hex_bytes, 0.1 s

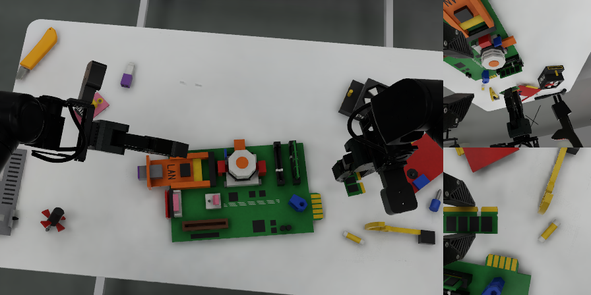R 270 1090 296, -4 100 -2, -97 -4 -23, 37. L -84 990 313, 89 46 -4, 43 -85 -29, 49. Camera 1158, 0 95 31, 100 0 0

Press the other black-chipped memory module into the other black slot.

80588A7E575B80382FC067E382184E7F68488DE212
